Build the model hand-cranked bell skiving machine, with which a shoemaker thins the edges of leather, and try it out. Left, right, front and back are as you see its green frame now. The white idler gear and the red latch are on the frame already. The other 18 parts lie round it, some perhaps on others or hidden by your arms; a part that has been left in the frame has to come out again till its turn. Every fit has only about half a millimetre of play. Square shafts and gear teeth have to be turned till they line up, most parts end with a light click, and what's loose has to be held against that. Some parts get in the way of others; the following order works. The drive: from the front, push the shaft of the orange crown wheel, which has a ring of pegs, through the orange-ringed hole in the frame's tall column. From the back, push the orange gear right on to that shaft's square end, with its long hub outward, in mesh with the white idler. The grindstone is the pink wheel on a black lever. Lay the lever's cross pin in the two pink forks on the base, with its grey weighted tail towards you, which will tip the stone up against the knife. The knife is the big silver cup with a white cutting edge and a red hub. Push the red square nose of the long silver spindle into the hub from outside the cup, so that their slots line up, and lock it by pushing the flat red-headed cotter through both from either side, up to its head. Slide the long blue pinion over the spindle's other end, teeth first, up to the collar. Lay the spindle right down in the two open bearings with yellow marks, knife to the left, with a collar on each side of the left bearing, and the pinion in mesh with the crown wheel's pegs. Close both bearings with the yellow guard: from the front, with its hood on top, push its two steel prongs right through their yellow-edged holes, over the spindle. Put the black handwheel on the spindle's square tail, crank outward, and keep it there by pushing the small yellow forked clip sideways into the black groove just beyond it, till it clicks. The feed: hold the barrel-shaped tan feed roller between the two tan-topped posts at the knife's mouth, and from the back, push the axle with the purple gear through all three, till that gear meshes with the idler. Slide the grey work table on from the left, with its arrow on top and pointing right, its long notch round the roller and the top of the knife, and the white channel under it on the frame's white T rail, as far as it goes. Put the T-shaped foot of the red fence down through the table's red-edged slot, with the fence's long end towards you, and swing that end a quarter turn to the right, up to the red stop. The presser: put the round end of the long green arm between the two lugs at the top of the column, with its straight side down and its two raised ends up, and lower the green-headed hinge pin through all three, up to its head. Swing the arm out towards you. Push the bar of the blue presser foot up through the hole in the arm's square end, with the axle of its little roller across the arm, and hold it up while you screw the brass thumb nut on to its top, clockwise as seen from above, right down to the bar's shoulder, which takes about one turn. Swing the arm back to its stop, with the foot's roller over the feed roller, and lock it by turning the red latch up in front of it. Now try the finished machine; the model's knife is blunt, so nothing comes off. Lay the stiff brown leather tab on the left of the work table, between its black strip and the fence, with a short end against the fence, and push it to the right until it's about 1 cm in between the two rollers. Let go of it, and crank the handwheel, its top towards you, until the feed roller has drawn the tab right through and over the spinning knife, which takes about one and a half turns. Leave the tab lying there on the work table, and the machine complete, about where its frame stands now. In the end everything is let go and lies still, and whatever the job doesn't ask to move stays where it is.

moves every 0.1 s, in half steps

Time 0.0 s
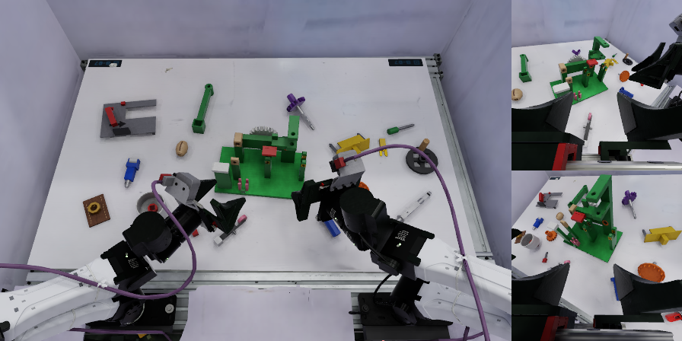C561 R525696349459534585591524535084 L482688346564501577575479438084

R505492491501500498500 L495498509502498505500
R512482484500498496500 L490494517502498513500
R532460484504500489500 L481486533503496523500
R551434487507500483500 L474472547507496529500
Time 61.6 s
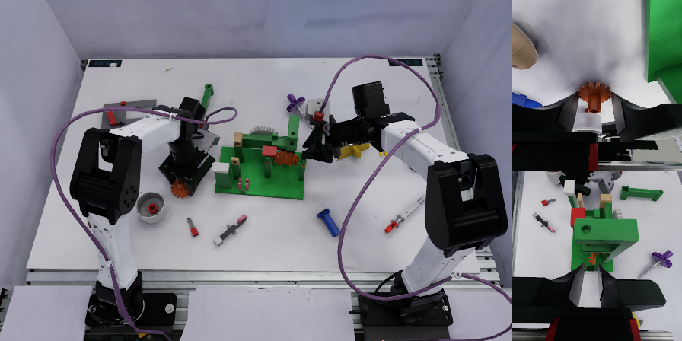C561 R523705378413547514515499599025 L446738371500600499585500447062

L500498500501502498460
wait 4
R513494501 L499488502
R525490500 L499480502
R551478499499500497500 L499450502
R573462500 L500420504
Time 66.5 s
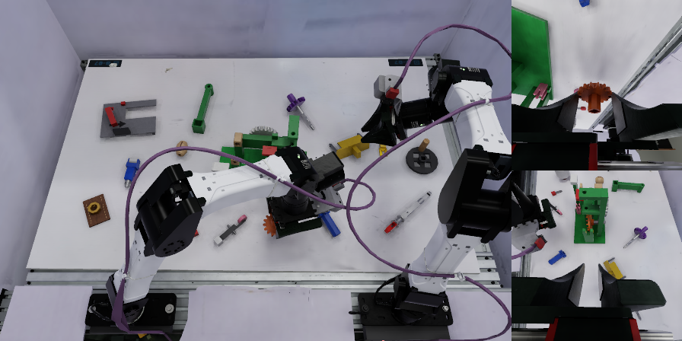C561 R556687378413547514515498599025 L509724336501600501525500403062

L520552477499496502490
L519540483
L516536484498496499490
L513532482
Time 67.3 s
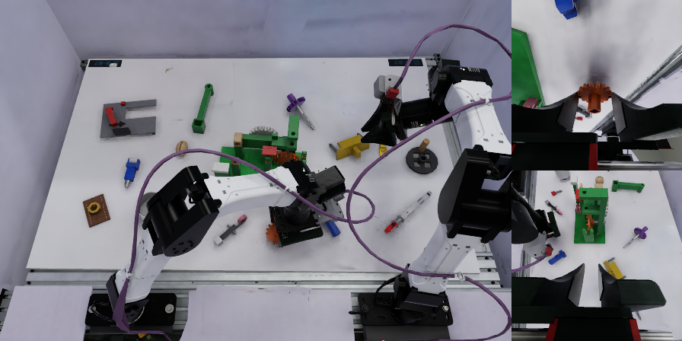C561 R556687378413547514515498599025 L510734335501600501526500403062

L508520486
L508520486
L508518486
L508512486
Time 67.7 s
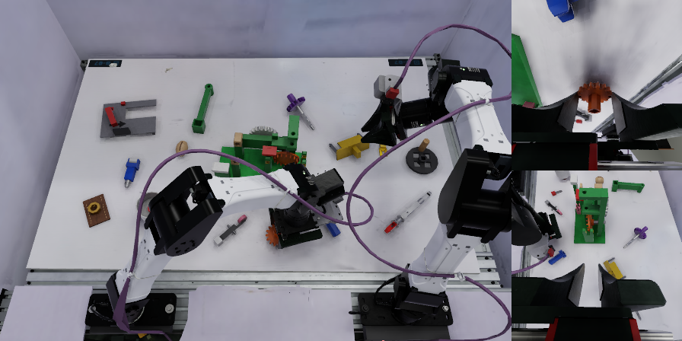C561 R556687378413547514515498599025 L510737335501600500526500403062

L507508488
L507504488
L505502487
L505502487
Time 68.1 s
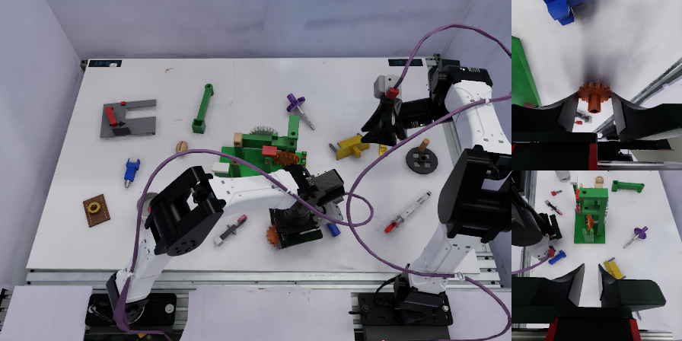C561 R556687378413547514515498599025 L510737335501600501526500403062

L503502486
L505502487
L503500490
L500498496
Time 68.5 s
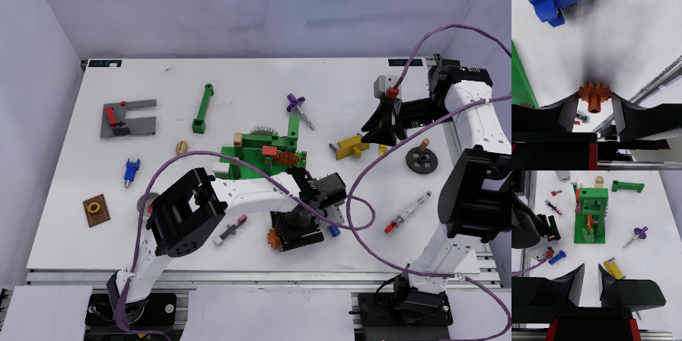C561 R556687378413547514515498599025 L511738333501600500526500404062

hold
hold
L501496503
L503496504
L503496504
L503496502
L503496502
L503496502
L502498501
L503498502
L502498501
L502498501
L503498502
L501498503
L502498501
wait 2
L502498501500500500523
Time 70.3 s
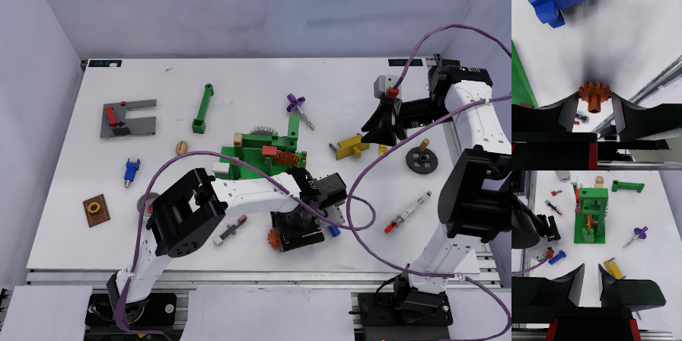C561 R556687378413547514515498599025 L511738333501600500527500404062

L502498501500500500523
L502498501500500500522
hold
L497502498
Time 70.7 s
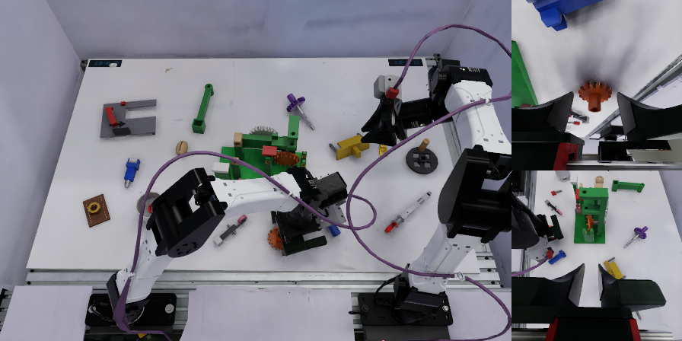C561 R556687378413547514515498599025 L512737333502600501527500404083

L496502500
L498492499
L501484498
L505464498
L511448501
L513432505499498497500
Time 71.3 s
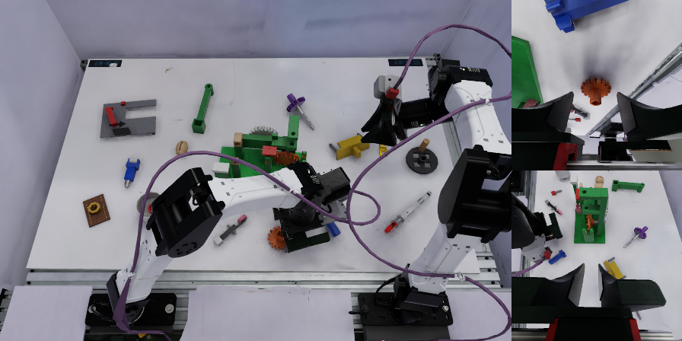C561 R556687378413547514515498599025 L514732334503600501527500404083

L512424507497496496500
L512420511497494489500
L515416515495490484500
L517414519496488479500
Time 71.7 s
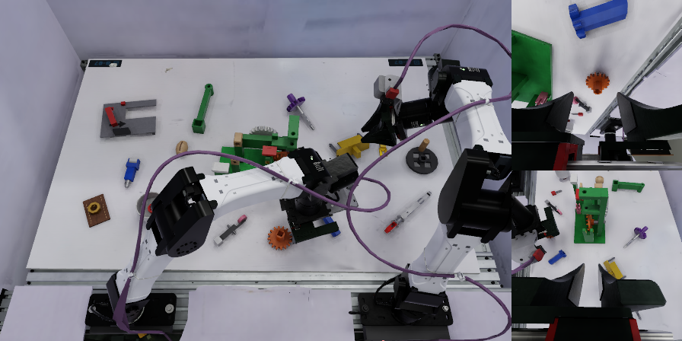C561 R556687378413547513515498599025 L518722337507600502528500404083

L518402526495486472500
L517392530497486469500
L514386528496486466500
L507384532497486464500
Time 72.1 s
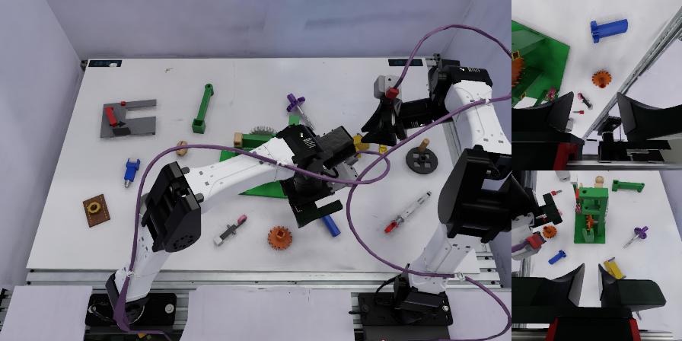C561 R556687378413547513515499599025 L520710343518598502534496406083

L501384535496486461500
L496388537496486461500
R484504496501498503500 L485394542496486461500
R468506491 L481398547497486460500
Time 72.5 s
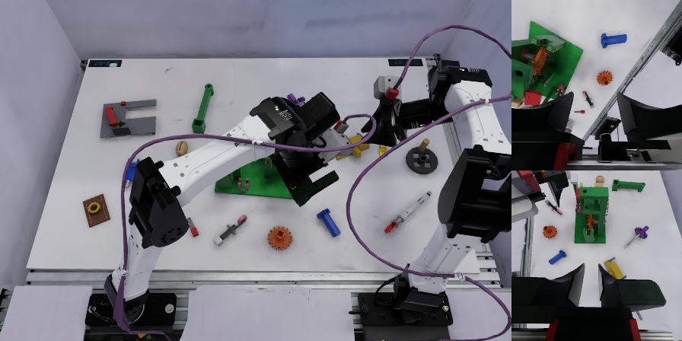C561 R555689377413547513515500599025 L518698350531595503541490409083

R456508489502496505500 L476402546497488460500
R436500483506492510500 L473406549500488459500
R423490478513490514500 L472412551503490458500
R414484473515490518500 L473414552504492456500
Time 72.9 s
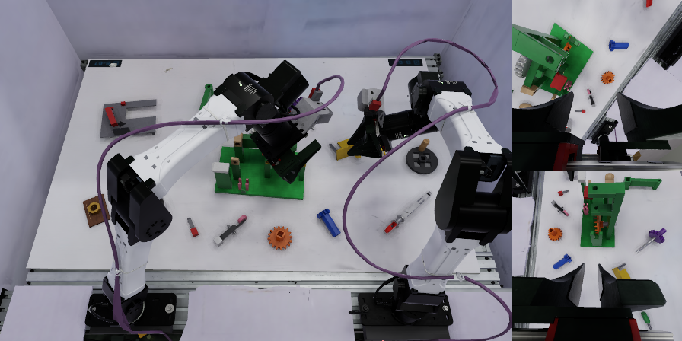C561 R547695372412547506510505599025 L511687359544590506548482414083

R432474482517492519500 L485434535504498463500
R432470482517492523509 L479448537506500464500
R432472478516492525509 L474458538508500465500
R422480463512488527507 L463456546512500463500
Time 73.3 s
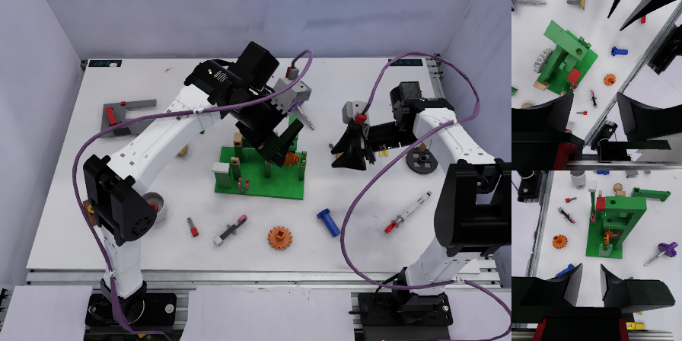C561 R538698367409542503505504600033 L505683366553584509551476417083

R433472472511488525500 L474452543514500467500
R436468471513486526506 L471450543518500464500
R440472464512486527506 L469456540521502463500
R435480445509484528505 L456464542522502462500
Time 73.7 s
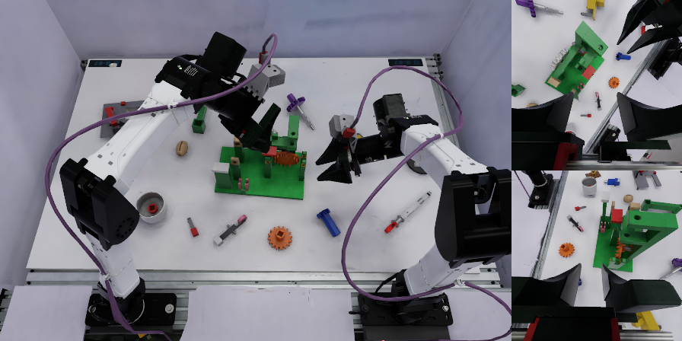C561 R529700360407536497499505600039 L497680372561578514553473419083

R442474456511486525500 L464464539520502468500
R446472458511484525506 L463462541526502466500
R450476458510484526506 L464466535530506467500
R446486440508480527505 L450478532530504467500
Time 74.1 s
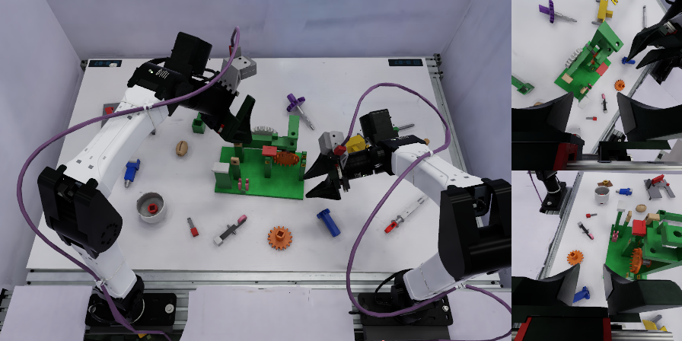C561 R522703351405529491492505600044 L488679378568570521554472421083

R457484450507482525500 L460472530528504470500
R461488455510482524505 L456470530535504471500
R466494463511482525505 L454474525537506470500
R465512448509480525500 L438484520539506471500
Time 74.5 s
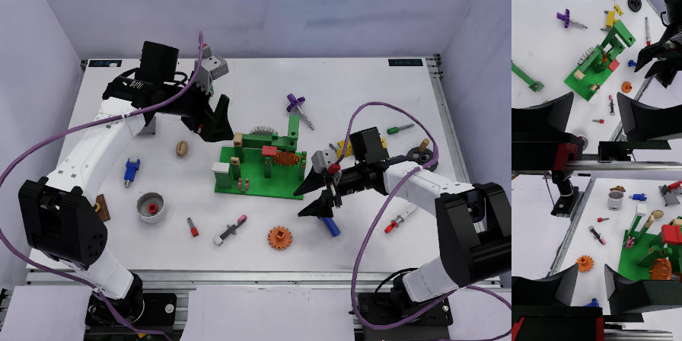C561 R517708342404524483484507599049 L477680381573562530555473421083

R469528453510480524500 L426484521543502472500
R475540467511484522500 L427482519548502472500
R482552483510488519500 L434484511549506475500
R487548490512492516500 L438484504551506478500
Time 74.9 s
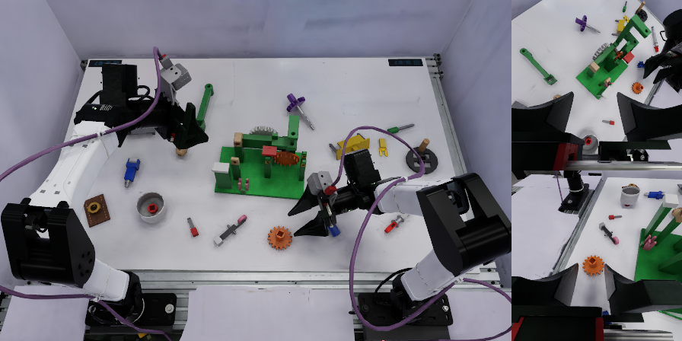C561 R515719335405520477479508597049 L463683383576550542558478422083

R490534497515492515500 L446484502552508481500
R491518504516494516500 L456488496549508486500
R492510507516494516500 L468484496545510489500
R494504503513494514500 L480480498539510492500
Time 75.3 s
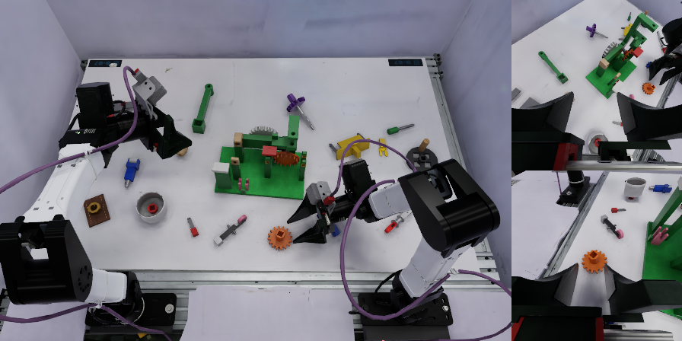C561 R515726334404519477478507597049 L454685382577540551560486421083

R494492503511494513500 L486482497533510494500
R493482505512494511500 L490484494531510494500
R493480505512494511500 L490488490528508495500
R494480503510496510500 L490490490525508496500
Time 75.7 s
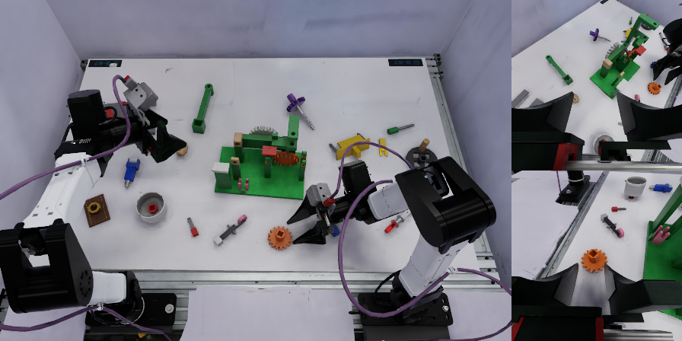C561 R515727334404518477478506597049 L450686382577534554560491420083

R494480503509496512500 L490488490524508495500
R495482502509496509500 L491488491523508497500
R497486501505496507500 L491492488523508497500
R498492499 L497492489520508497500
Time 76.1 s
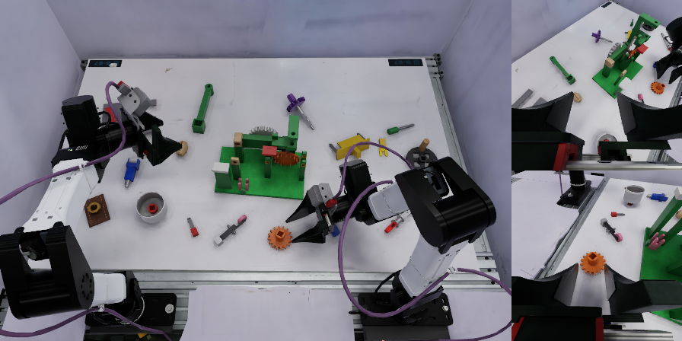C561 R514725334404515476476501597049 L448686381577531556560493420083

R499494502 L501490489517508498500
R498496503 L504486493516508500500
R500498504 L507488492514508499500
R500498504 L507490492514508499500
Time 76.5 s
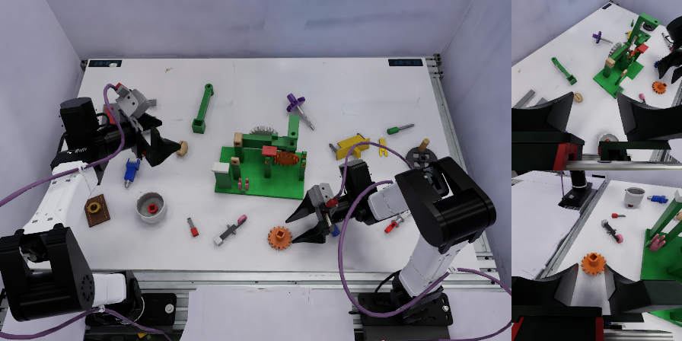C561 R514725334404514475475501597049 L448686381577530556560495420083

R500498504 L507490492513508498500
R500498504 L504492493510508499500
R500498504 L502492497507504499500
R500498504 L501496498
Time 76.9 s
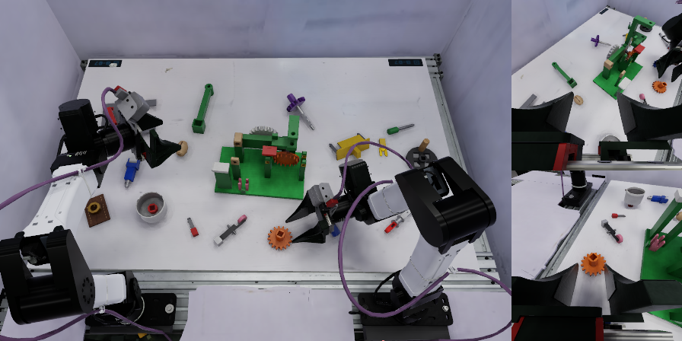C561 R514725334404514475475501597049 L448684381579526555557499418083

hold
hold
hold
hold
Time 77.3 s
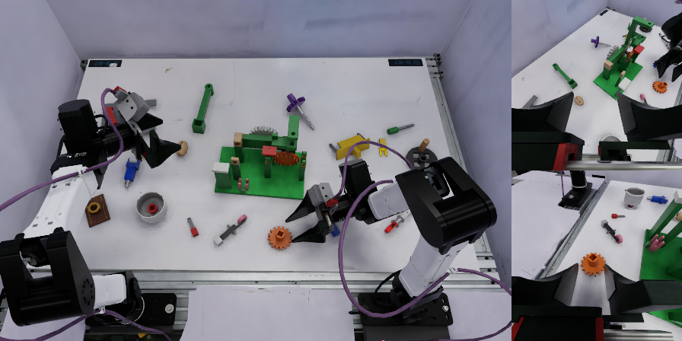C561 R514725334404514475475501597049 L448684380579526555557500418083

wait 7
R497508494497500496500
R493516487496498495500
R494518485497500494500
R495520488497500494500
R500520491495502493500
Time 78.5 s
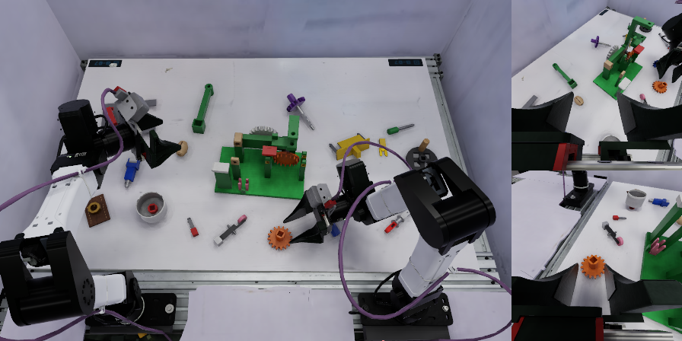C561 R513724333405514474473499596049 L448684380579526555557500418083

R503522490492504493500
R503522490492504493500
R503522490492504493500
R501524489492502493500
